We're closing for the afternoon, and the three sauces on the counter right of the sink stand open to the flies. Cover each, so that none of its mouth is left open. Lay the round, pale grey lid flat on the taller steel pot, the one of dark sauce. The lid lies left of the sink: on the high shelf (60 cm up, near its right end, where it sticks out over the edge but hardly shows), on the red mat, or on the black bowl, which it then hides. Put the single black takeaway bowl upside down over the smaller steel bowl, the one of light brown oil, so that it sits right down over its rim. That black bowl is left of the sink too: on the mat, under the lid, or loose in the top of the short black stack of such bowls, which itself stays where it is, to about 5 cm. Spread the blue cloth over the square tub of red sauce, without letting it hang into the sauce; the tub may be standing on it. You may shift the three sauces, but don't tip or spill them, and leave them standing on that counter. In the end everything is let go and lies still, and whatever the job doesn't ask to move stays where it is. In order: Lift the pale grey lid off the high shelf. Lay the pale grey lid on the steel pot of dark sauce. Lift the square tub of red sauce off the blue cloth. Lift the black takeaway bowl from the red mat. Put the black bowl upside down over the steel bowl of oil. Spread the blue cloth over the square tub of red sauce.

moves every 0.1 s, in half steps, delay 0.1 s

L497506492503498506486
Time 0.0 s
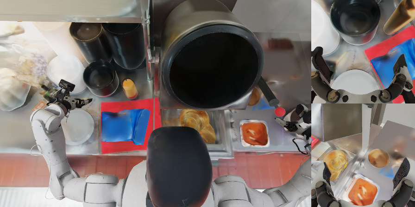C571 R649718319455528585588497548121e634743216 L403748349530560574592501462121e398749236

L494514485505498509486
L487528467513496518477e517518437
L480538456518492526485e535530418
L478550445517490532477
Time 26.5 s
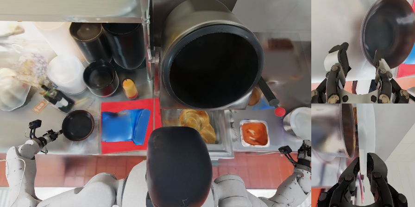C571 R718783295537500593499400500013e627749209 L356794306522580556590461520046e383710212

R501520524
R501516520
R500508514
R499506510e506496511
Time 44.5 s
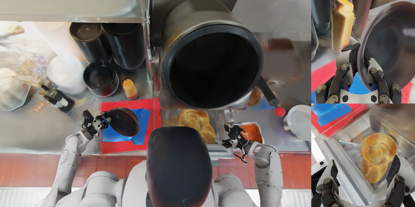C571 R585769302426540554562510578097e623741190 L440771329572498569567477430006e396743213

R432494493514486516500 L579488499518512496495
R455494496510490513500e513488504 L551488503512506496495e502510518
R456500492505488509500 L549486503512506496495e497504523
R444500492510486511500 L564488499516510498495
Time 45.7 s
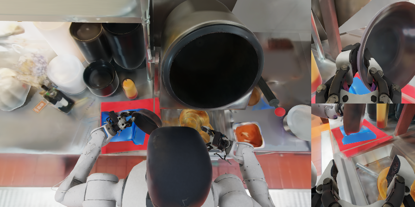C571 R556767298409510539540503592097e625744197 L476767329582476552553497415006e404755226

R478496499505496505500e527480522 L575486502518510496495e528526541
R485502496 L547488504512508496495e513512533
R494504497 L549490501512508498495
Re529470518 L561490502516508498495
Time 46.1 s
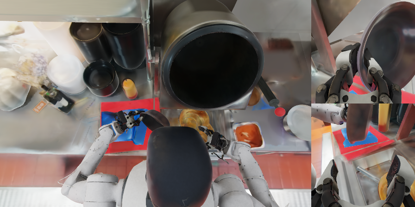C571 R553767298408507538538502592097e628742199 L488766329585470544548505412006e408759232

Re536460523 L573486502518510496495
R497506494 L547488504512506496495
R497504496 L539490505510506497495
Re528464524 L539492503510506497495
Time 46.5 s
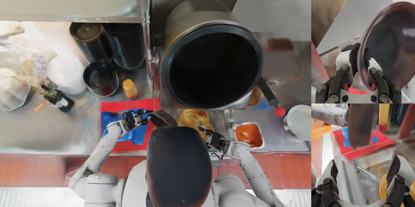C571 R553767298408507538538502593097e632738202 L499765329586465537543513411006e414763238

Re537452531 L539490503510506497495
R499504494 L531492502508504497495
L525492503508502499495
Re524466525 L518494501506502499495
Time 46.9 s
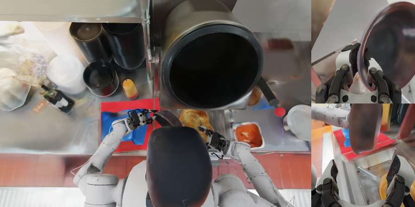C571 R553767298408507537538502593097e635733204 L506764329587462531540518410006e419765242

Re527460531 L514494502
R497504496 L512494502504502497495
L512494502
L512494502504502499495
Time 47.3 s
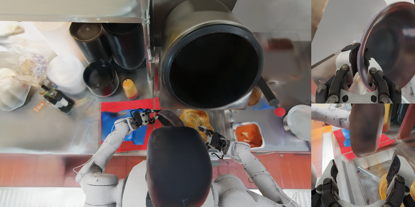C571 R553767298408507537538502593097e638729207 L509764329587461529539520410006e421766244

Re515474524 L514496500
Re517472524 L508494501
L504496501
L500496502
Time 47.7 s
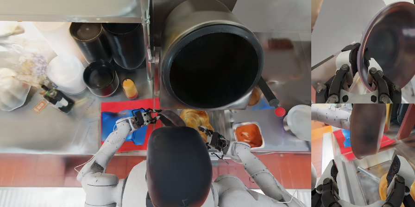C571 R553767298408507537538502593097e639726209 L512763329588461528538521410006e422766245

L500496502
L500496502
L500496502
hold
hold
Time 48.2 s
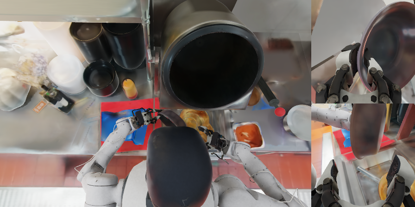C571 R553767298408507538538502593097e640726210 L512763329588461528538521410006e422766245

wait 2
R475502512502498500500
R454504521
R450504519502494500500
R469502510502494500500
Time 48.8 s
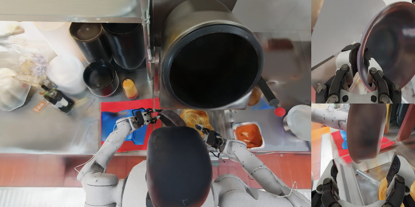C571 R547768301408506538538502593097e641726216 L512763330588461528538521410006e422766245

R477500511
R475500512502498498500
R475498512
R479494511
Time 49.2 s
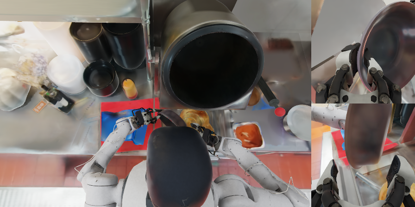C571 R542769303407507536536501593097e641729220 L512763330588460528538521410006e422766245

R481496509502498502500
R483498506
R485500508
R485500506
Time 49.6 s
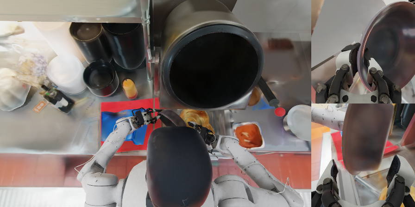C571 R539769304407507535535500594097e639735220 L512763330588460528538521410006e422766245

R487500506
R492498503502498502494
R496498501502498500494
R498500500500500500488
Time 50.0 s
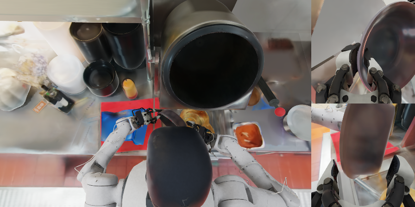C571 R537769305406506535535499594094e638738221 L512763330588460528538521410006e422766245

R498500498500500500488
R498498498500500500488
R498498498500500500488
R498500500500500500488
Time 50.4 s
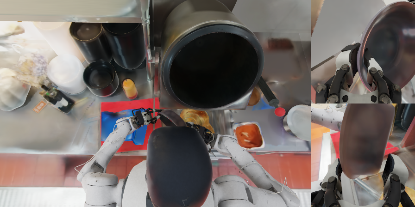C571 R537769305406506535535499594078e637738221 L512763330588460528538521410006e422766245

R500502500500500500488
R500500500500500500488
R500500500500500500488
R500500500500500500488
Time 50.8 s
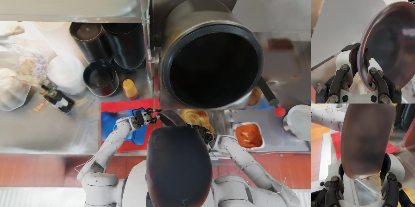C571 R537769305406506535535499594070e637738221 L512763330588461528538521410006e422766245

R500500500500500500494
R500500500500500500494
R500500500500500500494
R500500500500500500504
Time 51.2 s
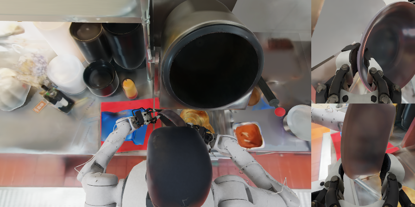C571 R537769305406506535535499594069e637738221 L512763330588461528538521410006e422766245

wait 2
L500500500502502500540
L500500500502502500540
L500504502500500500531
L500504500498500500511
hold
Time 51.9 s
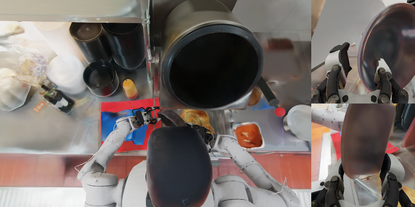C571 R537769305406506535535499594069e637738221 L512763330587460527538522410044e422766246

hold
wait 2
L483508496
L468514490
R512500500500502498500 L450524487498498502500
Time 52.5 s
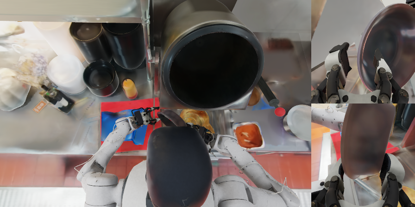C571 R537769305406506535535499594069e638737221 L510763329587459527537521410044e421766245

R522500499501504496500 L438526487496496503500
R520498497 L446522489494496503500
R538500497501504490500 L453510493487492506500
R562498497500508486500 L453502494481488509500
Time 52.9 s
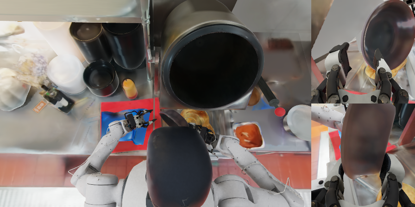C571 R541768306408508537537498593069e640733220 L499768327588463531539518410044e415763240

R549502491500504486500 L463500495487492508500
R546510485498504486500 L473496496487492508500
R563504491500510486500 L474494502481488509500
R579498499502514486500 L469492498481488509500
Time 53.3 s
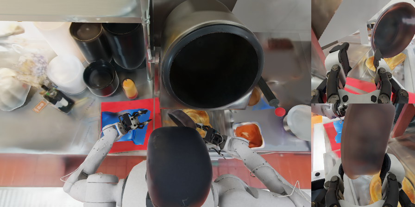C571 R552768305410517541540493591069e642723216 L492768326587472541545510411044e409759233

R553496501501510492500 L479494497489492506500
R551496501501510490500 L480494499487492506500
R562496497502510486500 L474494502481490509500
R577494499504514485500 L470490500481488511500
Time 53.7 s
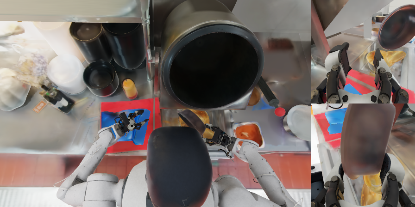C571 R564768304415525547546488588069e638725203 L488767326585482550551502414044e404755227

R552496499501510492500 L480494499489492506500
R553498501501510490500e495478478 L481494497489494506500
R564498499502510486500e495472477 L474496502481490509500
R576498497501512482500 L470490500479488511500
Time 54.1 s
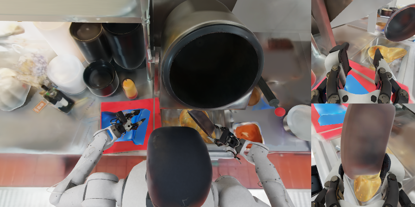C571 R576767304421531553551483585069e634724195 L483766326582493557556495418044e399750222

R548500497501508490500 L481494497489492508500
R549498501502510488500 L479494497487492508500
R563496503501512482500 L470494500477488509500
R561494504503514481500e489486477 L472490500481490511500
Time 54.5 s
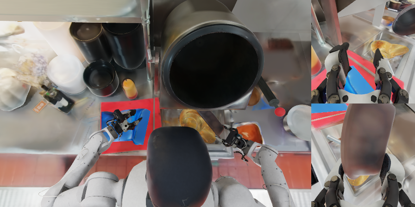C571 R588767304429538559554477581069e632722191 L478766327578505563563488423044e394743219

R562496508503516477500 L467492497480488513500
R568498509502520471500 L459492498472484514500
R543494506503514481500 L475490497483490508500
R541492506503512481500 L475492497483490508495
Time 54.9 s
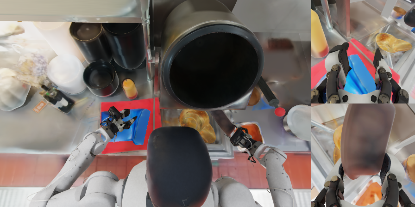C571 R601767306444548567558466573069e629720186 L470764327570522568571481432044e389732217

R558494510504518473500 L461498497472484514495
R570492512505522467500e479518481 L451502497470484516495
R568492511503522467500e479524483 L447514493470484514500
R567486517508522469500 L441528494470482514500
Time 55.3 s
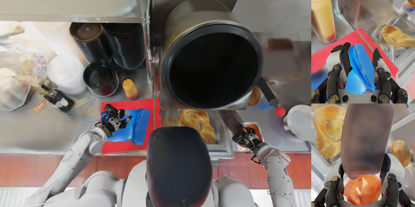C571 R613767308464556574559453565069e626721183 L462765326560542568580476445039e387726215

R565486515508522471500 L440534492470482514500
R538492509504512483500 L463522495481490511500
R530498512503512481500 L461522495483490510500
R541502517504518473500e497522505 L447536493473484512500e497496505
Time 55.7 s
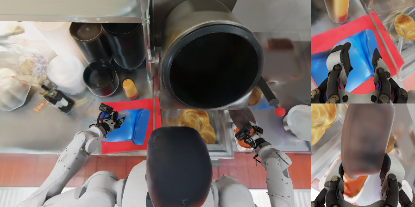C571 R625765310484558580557440555069e624723182 L452771324548559565587475458038e386724214

R522502513501512482500e497524505 L459526498481488509500
R511506519504512483500 L460522500483490508495
R512516529504516473500 L447532495475486512495
R497516521501510482500 L459522498483488510500
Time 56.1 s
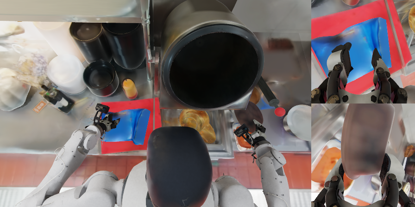C571 R632767313505558581552429547069e625726183 L443778323538573558592475471035e385722216

R483522525502508484500 L459522498481488511500
R489532534505516475500 L447534493473486512500
R480528527502508484500 L459524498481490509500
R476528528501508482500 L461526497481488511500
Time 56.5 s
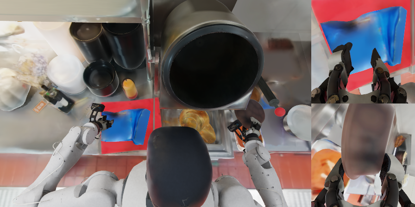C571 R632772318522554581546421541069e630726191 L434784322527583549596479483034e383718221

R489532536504516473500 L449536493474484514500
R478530527500506484500 L461526495481490509500
R480528531499506480500 L459526496481490509494
R491528534504516473500 L453534493475486512494
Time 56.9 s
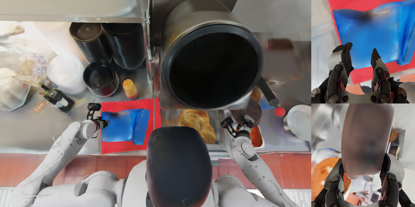C571 R630778323538549579538414535069e638723207 L426789321517591538599484495033e381712228

R482524531501506480500 L457526496481490511500
R488510528499500480500e502356718 L469526496487494508500
R493506525499502482500e479400679 L477530497489494506500
R479516523496496482500e471462625 L477530495489496508500
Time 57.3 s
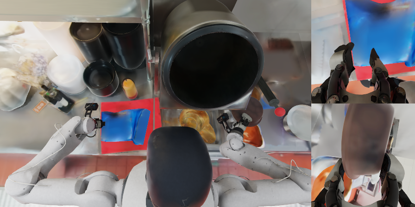C571 R630781327551541575531409529069e644707240 L419795320510596528599488503028e381701238

R484518514496500488500 L481528493491498505500
R493514509499502492500 L487520494494498503500
R493510509e494518517 L492516499
R495508507499500496500e500524502 L496514501e507488519
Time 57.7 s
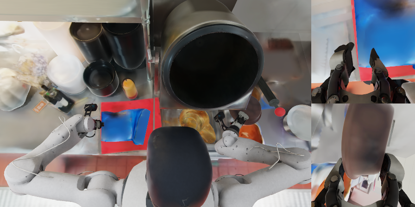C571 R628784330555538574524408530069e640703256 L416800319507597523599492506028e382693246

R500508502499504496500 L496514501498498502500
R498506502 L495514497
R495504507502500498500 L498514498
R497502505 L498510500
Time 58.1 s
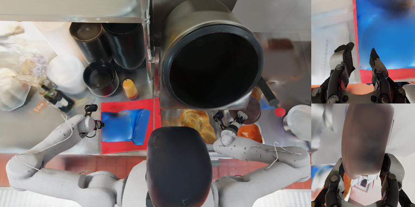C571 R628785331557537573522407529069e639706258 L415803319506597522599492507028e383691250

R498502502e500512500 L498504500
Re501510496
hold
hold
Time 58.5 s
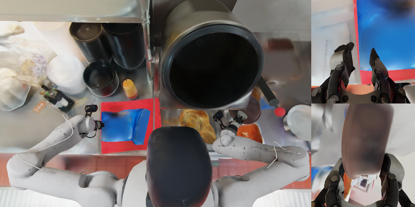C571 R628785331557536574522407529069e639706259 L415804319506597522600493507028e384691251

hold
R507504519500504498490
R515506538500506498490
R520506560504506499490
R527508565504506499490
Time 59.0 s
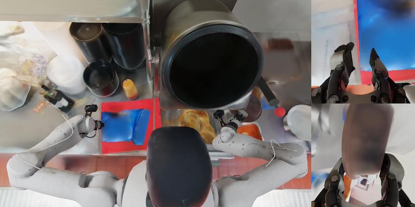C571 R630787336560536571523407528068e637707262 L415803319506597522600493507028e384691251

R528508567502506498490
R528508567502506498490
R526508569504508499490
R525508565502508500490
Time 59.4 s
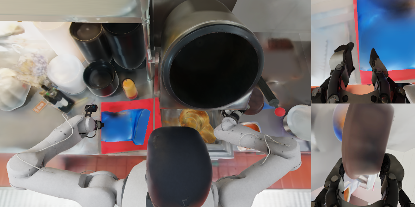C571 R637788349564535569524406525068e633708269 L415803319506597522600493507028e384691251

R520514558502506500490
R519522550e467512541
R508536527e469514537
R499536510
